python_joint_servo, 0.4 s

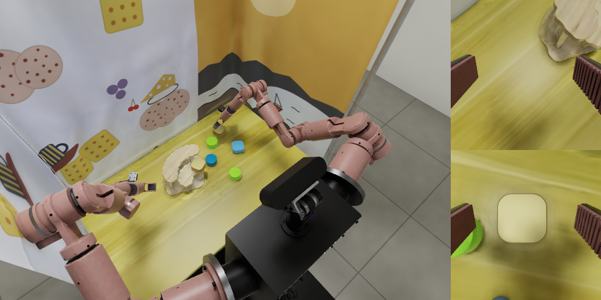R joints -51 89 112 -72 5 85 -19, 627 -296 79, 43 11 -90, 25 -97 0, 80. L joints 145 -77 -101 -101 -118 -11 -31, 484 204 204, 41 -34 -85, -65 -76 0, 80. Camera -143 292 1226, 44 -36 -82, -63 -78 0
right.servo_j([-0.896, 1.552, 1.961, -1.262, 0.079, 1.487, -0.334])
right.gripper.move(0.080)
left.servo_j([2.537, -1.352, -1.760, -1.771, -2.058, -0.188, -0.546])
left.gripper.move(0.080)

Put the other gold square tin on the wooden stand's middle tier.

right.servo_j([-0.923, 1.555, 1.962, -1.172, 0.093, 1.375, -0.345])
right.gripper.move(0.074)
left.gripper.move(0.081)
